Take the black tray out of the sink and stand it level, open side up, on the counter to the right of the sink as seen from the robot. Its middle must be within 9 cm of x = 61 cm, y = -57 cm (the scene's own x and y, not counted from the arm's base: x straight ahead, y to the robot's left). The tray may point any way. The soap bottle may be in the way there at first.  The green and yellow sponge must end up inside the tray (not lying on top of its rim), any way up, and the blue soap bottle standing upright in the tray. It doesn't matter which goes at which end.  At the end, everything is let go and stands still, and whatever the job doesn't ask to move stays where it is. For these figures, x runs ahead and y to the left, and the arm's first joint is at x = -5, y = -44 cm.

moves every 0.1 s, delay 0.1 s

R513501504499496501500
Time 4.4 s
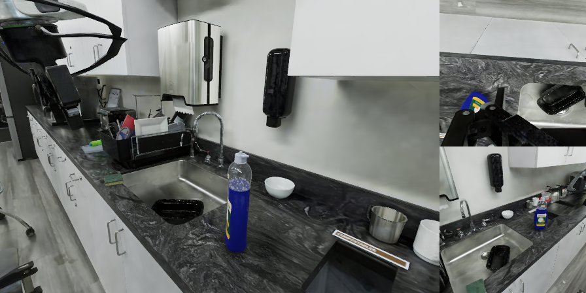C516 R430525353515598515425501567088e337457255

R527502509497492501500
R540503513495489502500
R550503516494487502500
R555503518493486503500
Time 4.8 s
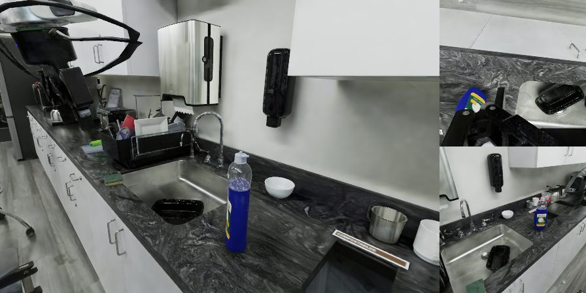C516 R434525355514598515422502562088e342453259

R546502515493488502500
R546501515493488502500
R547500516493487502500
R551499518493485502500
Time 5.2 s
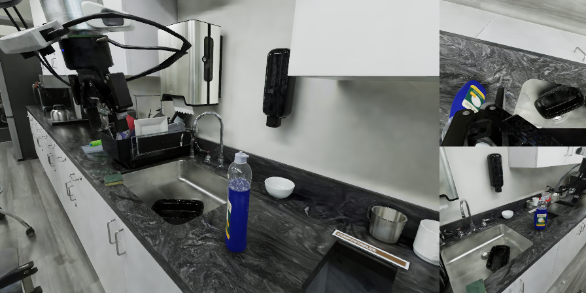C516 R447527359511599512415503553088e353444269

R543499515494488502500
R544501516494488502490
R546501517494487502490
R550500519493485501492
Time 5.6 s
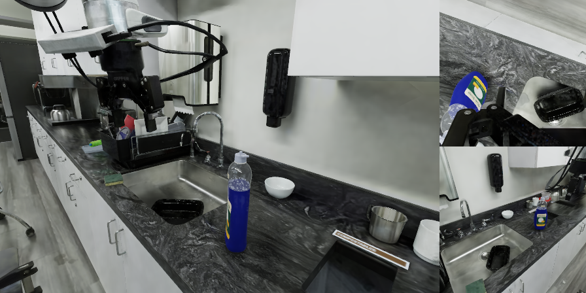C516 R458528362508599509410503543082e364439279

R541499515494488501500
R543500515493487502493
R544500515493486502493
R548499516492485502495
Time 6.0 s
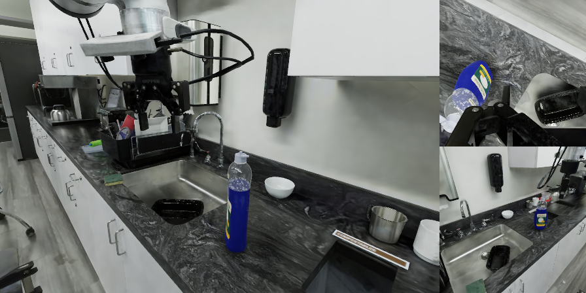C516 R469529367506600506406504533073e375436288

R539499513493488502500
R541500514493488503493
R543500514493487503493
R548499516493486503492
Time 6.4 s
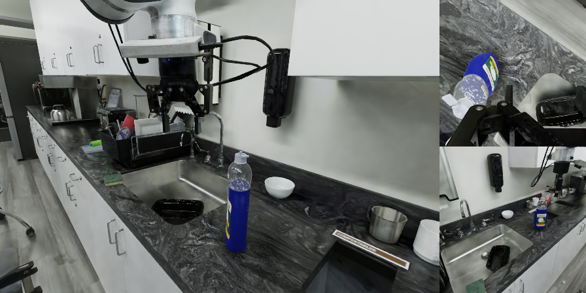C516 R479529370505600502403505523071e383436297

R539499514494489503500
R541500515494488503500
R542501516494487503500
R545500517494486503500
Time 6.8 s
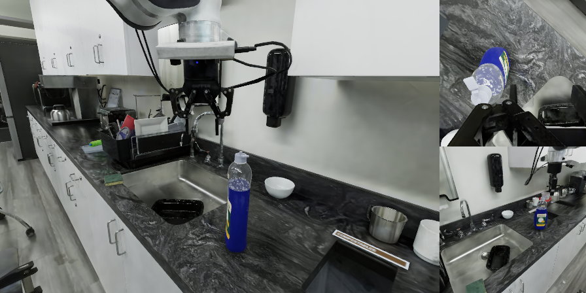C516 R492531374504600497401505510063e393439307

R539500514495489503500
R537500513495490504500
R532499511496491504500
R529498510497492503500
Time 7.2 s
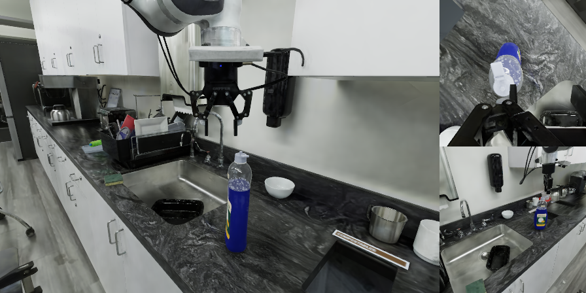C516 R501532377504600493400504501063e401443315

R525497510497493503500
R521497508498494503500
R518497507498495503500
R515497506499496503500
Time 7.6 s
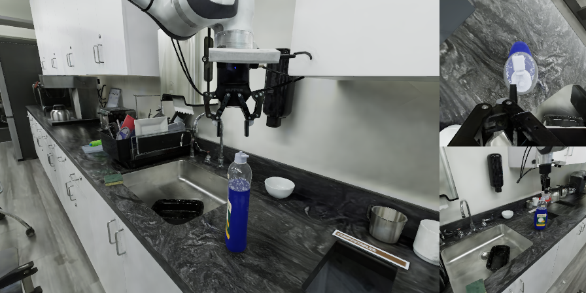C516 R508532380504599490400503493063e407447321

R514497506499496503500
R513497506499496503500
R512497506499496503500
R509497505500497503500
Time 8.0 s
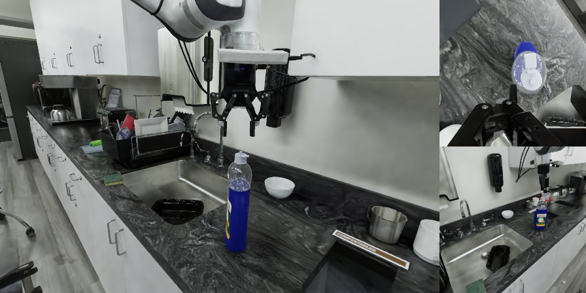C516 R512533380503599488400502491063e410449323

R507496504500498502500
R504496503
R502495502
R501495501
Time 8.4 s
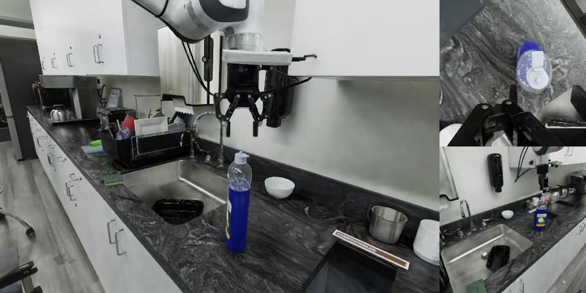C516 R514533381503599488401502489063e411451324

R501496501
R501497501
R502498501
hold
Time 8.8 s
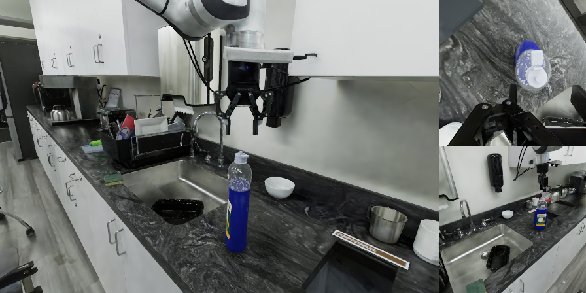C516 R514532382502599488401501488063e412451325

hold
hold
hold
hold
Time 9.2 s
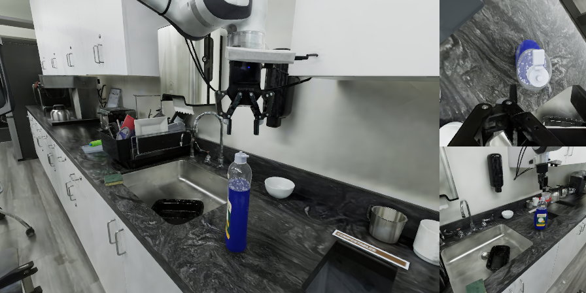C516 R514532382502599488401500488063e413452325

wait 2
R497511499500499500500
R495521498500498500500
R495521498
R496525499
R497524499
R497523499
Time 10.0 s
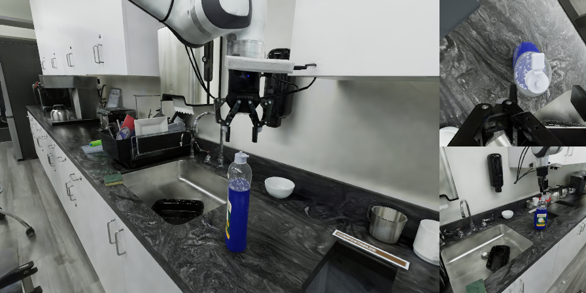C516 R513537381500599487401499487063e413452326

R497520500501498499500
R498517500
R498515500
R499514500
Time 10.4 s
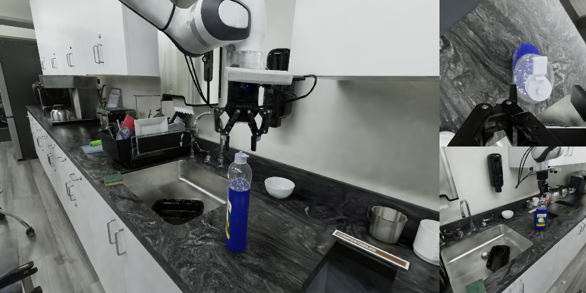C516 R513542380500599487401498486063e413452326

R499513500
R499513500
R499513500
R499510500
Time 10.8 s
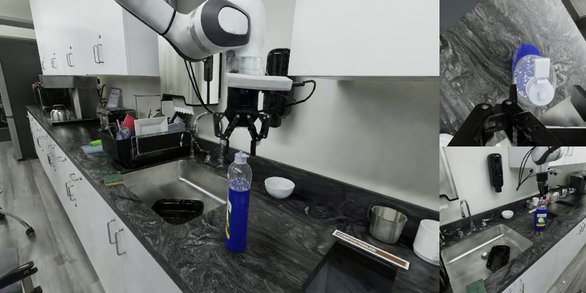C516 R513545380500599486401498486063e414453326

R499508500
R499505501
R499504501
R499504501
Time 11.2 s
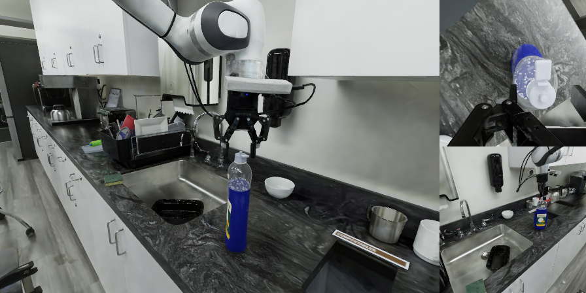C516 R513546380500599486401498486063e414453326

R499504501
R498503500
R497501500
R497499500
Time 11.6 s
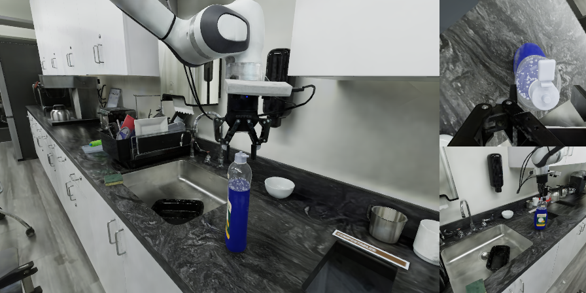C516 R513547380501599487401499486063e414453326

R497497500
R497496500
R497496499
R498498499
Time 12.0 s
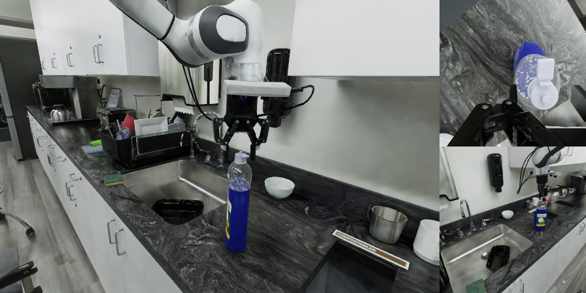C516 R513547381501599488401500485063e413452326

hold
hold
hold
hold
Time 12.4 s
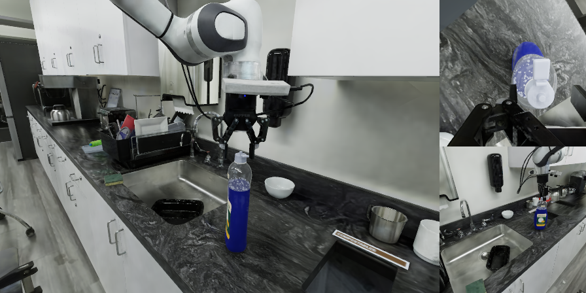C516 R512547380501599488401499485063e413452325

hold
hold
R502500500
R502500500
R502500500
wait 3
R502500500500500499460
R502500500500500499460
R501500500500500500460
R501501499500500500460
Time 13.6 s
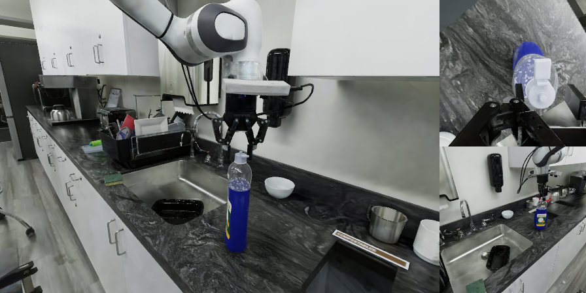C516 R513547380502599489401500485047e413452325

R500501499500500500460
R500501500500500500466
R500501500499500500469
R500501500499500500469
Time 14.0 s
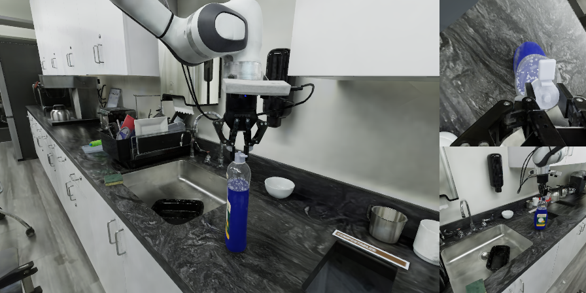C516 R513547380502599489401500485030e413452325

R500501500499500500470
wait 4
R500478500
R499456500
R500456500
R502458502
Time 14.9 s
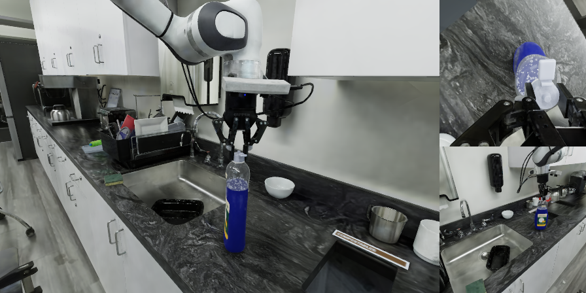C516 R512545380501599487401499485030e413452325

R502466502
R501473501
R500476500
R499478500
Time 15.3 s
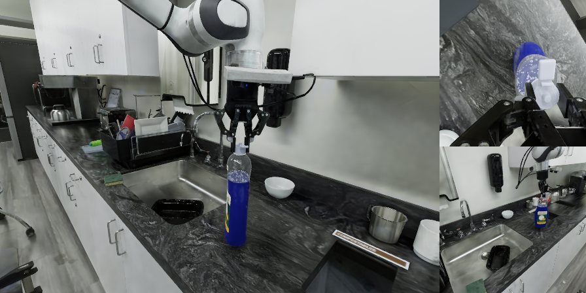C516 R513541380501599487401499485030e413452325

R499483499
R498490499
R499497499
R499503499
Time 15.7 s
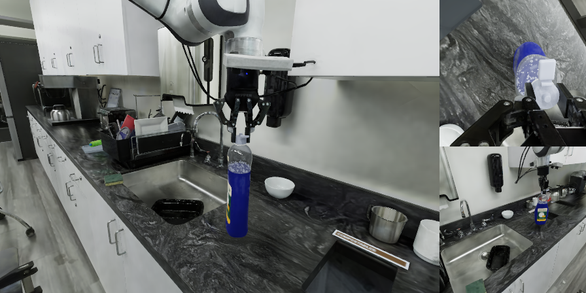C516 R513535380502599488401500485030e412451324

R500505500
R500506500
R500505500
R501504501
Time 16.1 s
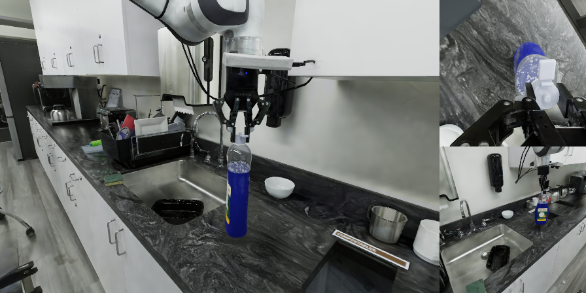C516 R512535380501599488401500485030e411450324

R502503501
R502501502
R503501502
R503501502
R505501489
R507502476
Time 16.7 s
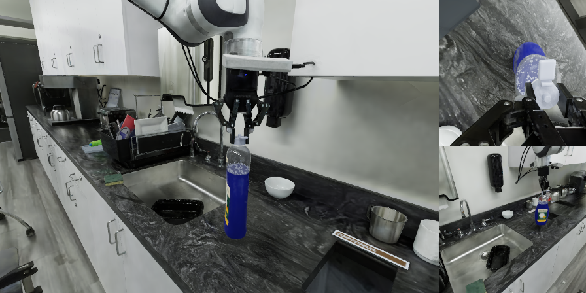C516 R512536380501599488401499485030e412450324

R511500462501500500490
R513498452
R512494449
R514496451502497501490
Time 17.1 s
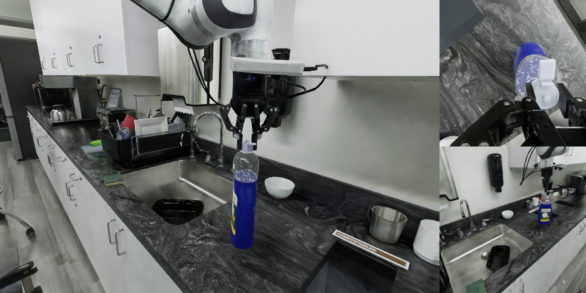C516 R516537373502599487401500487030e412450322

R516499455502497501490
R518503460502497500490
R518509467502497500490
R517512473503497501490
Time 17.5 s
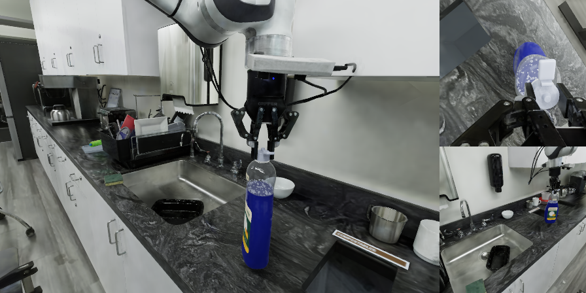C516 R523538357502599487401500486030e414450318

R515514480502498501490
R511512488502498501490
R509513494503498501490
R506512497503498501490
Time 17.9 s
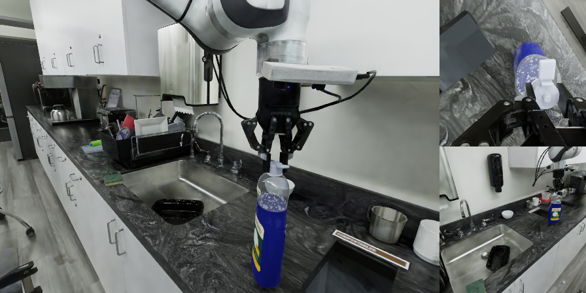C516 R527541350502599487401500485030e416450317

R505512498503499501490
R504510498503499501490
R503510499504499501490
R502509500504499501490
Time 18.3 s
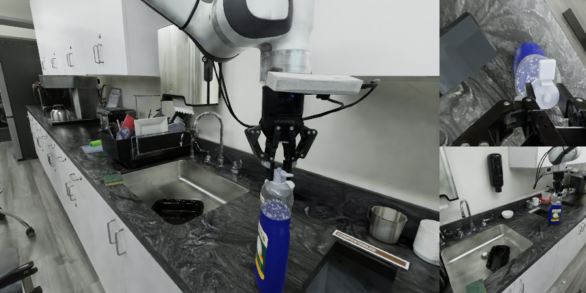C516 R529545349502599486401500485030e418451317

R501508501504499501490
R500508501503499502490
R499508501503499502490
R499507502503499502490
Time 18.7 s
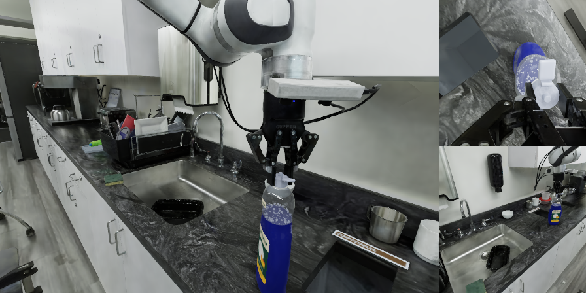C516 R530547348502599487401500484030e418452317

R499507502503499502490
R499507502503499502490
R499507502503500502490
R499507502503500502490
R499507502503500502490
R498507502
R498507502
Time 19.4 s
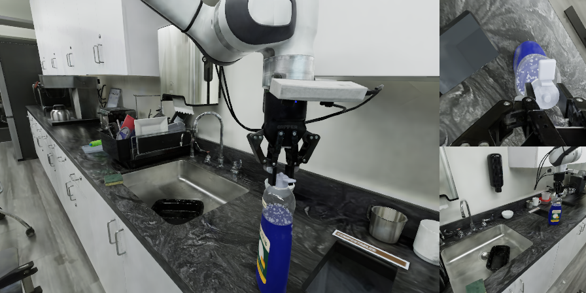C516 R530547348502599489401500484030e418452317

R498507503
R498507502
R498507502
R498507501
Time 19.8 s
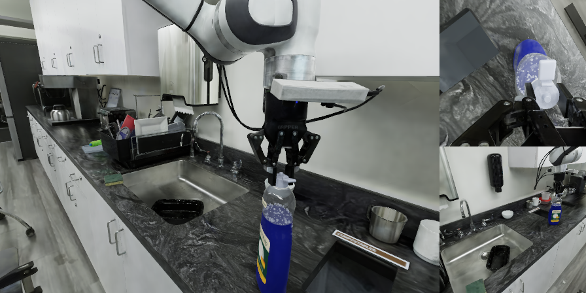C516 R530547348502599490401500484030e418452317

R498507501500500501530
R498507501500500501530
R498507501499500501530
R498505499499500500523
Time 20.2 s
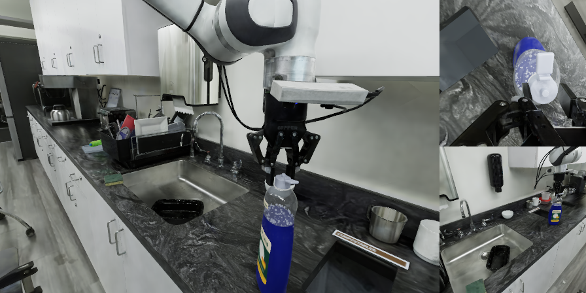C516 R530548349501600491401499484041e419452317

R499501499499500500515
R500497499499500499506
R499496499
R499495499
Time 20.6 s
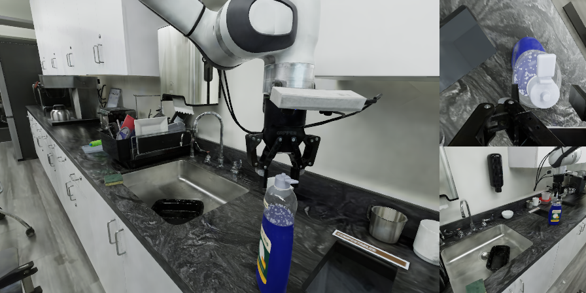C516 R530549349500600490401499484060e419453318

R499496498
R499496498
R499496497
R499497497
R499498498
R495487502500500500500
R492476506
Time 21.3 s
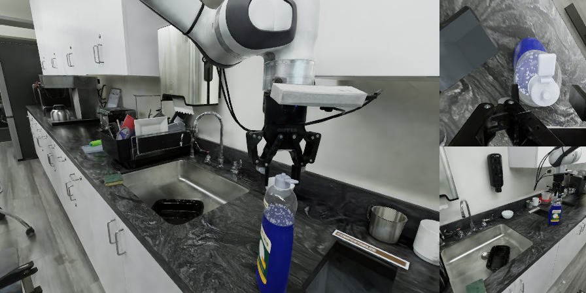C516 R530548349502599490401500483060e419452318

R482471515500499501500
R473470523500498501500
R467472528
R473482521
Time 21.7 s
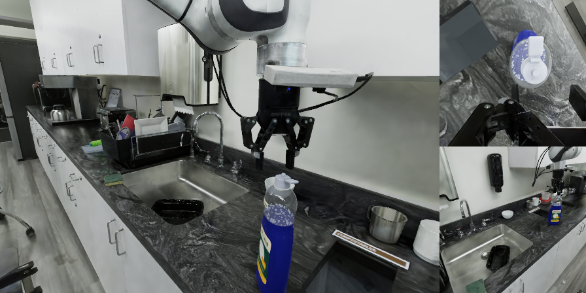C516 R528542352503600491402501481060e416450317

R470492520500499502500
R467499520
R463503524500499503500
R469503520
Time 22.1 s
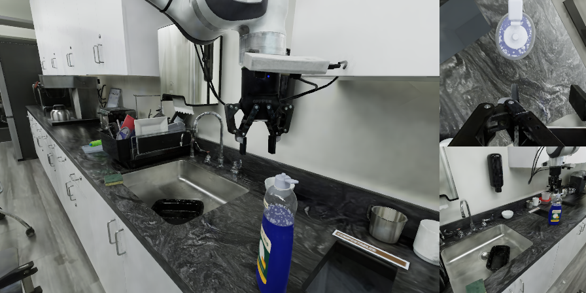C516 R519537362502600492402501479060e411447316

R468504521
R467506522500499501500
R463508525
R471507520
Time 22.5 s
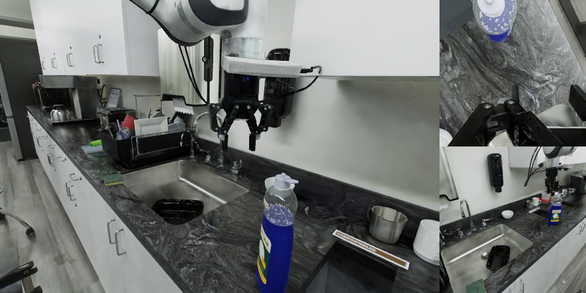C516 R509538369501600492403499477060e407446316

R471509521501499499500
R471511522
R467513525501499500500
R473510520
